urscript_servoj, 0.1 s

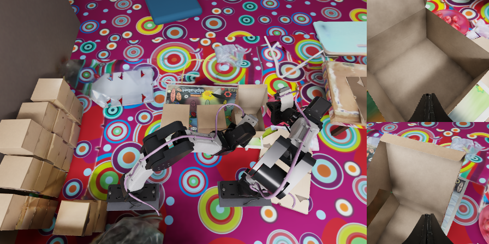R joints -45 76 47 -28 -54 -50, 305 -342 188, 80 35 -50, 39 -92 -1, 0. L joints -69 122 72 11 -22 -15, 251 -257 83, 61 -55 -57, -68 -74 -2, 0. Camera -138 8 919, 46 0 -89, -3 -100 -2
servoj([-0.7829, 1.3343, 0.8258, -0.4888, -0.9438, -0.8811]) # right
rq_move(255) # right
servoj([-1.2069, 2.1208, 1.2647, 0.1900, -0.3903, -0.2672]) # left
rq_move(255) # left

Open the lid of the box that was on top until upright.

servoj([-0.8956, 1.3472, 0.9541, -0.7837, -1.0332, -1.1190]) # right
servoj([-1.1989, 2.0672, 1.2938, 0.1524, -0.4091, -0.2646]) # left
